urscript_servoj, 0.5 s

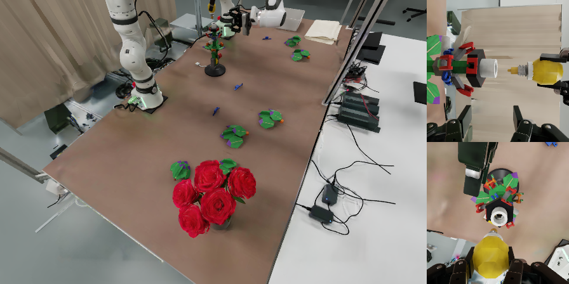R joints 35 4 32 -93 10 87 42, 168 -21 417, -26 -8 -96, 41 -91 -3, 45. L joints -15 40 -34 -86 -43 69 34, 231 38 339, -98 -13 -13, -13 -3 99, 58. Camera 859 -1159 866, -32 51 -80, 86 50 -3
servoj([0.6076, 0.0779, 0.5511, -1.6240, 0.1703, 1.5156, 0.7372]) # right
rq_move(125) # right
servoj([-0.2671, 0.7014, -0.5889, -1.5002, -0.7461, 1.2012, 0.5976]) # left
rq_move(87) # left

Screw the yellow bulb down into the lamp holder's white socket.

servoj([0.6100, 0.0903, 0.5620, -1.6154, 0.1199, 1.5128, 0.7868]) # right
rq_move(241) # right
servoj([-0.2630, 0.6610, -0.5874, -1.5469, -0.7450, 1.2152, 0.6353]) # left
rq_move(88) # left
